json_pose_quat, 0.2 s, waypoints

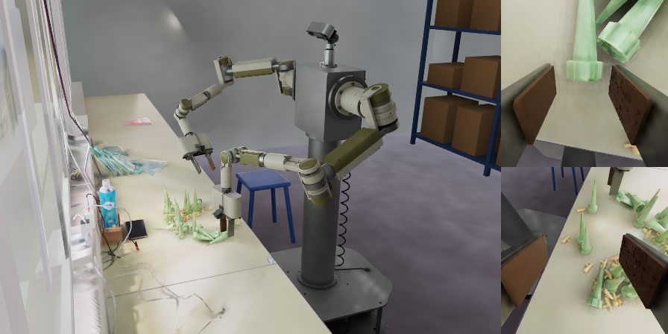R 470 -197 179, -20 74 -64, 96 27 0, 62. L 476 128 35, 1 1 -100, 28 -96 0, 43. Camera 941 1679 888, -32 -88 -34, -94 34 0
{"right": {"position": [0.470, -0.197, 0.179], "rotation": [0.336, -0.548, -0.722, -0.257], "gripper": 0.062}, "left": {"position": [0.476, 0.128, 0.035], "rotation": [0.002, -0.990, -0.141, -0.004], "gripper": 0.043}}

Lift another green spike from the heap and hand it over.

{"right": {"rotation": [0.333, -0.546, -0.726, -0.254], "gripper": 0.063}, "left": {"position": [0.476, 0.128, 0.021], "rotation": [0.000, -0.990, -0.141, -0.005], "gripper": 0.042}}
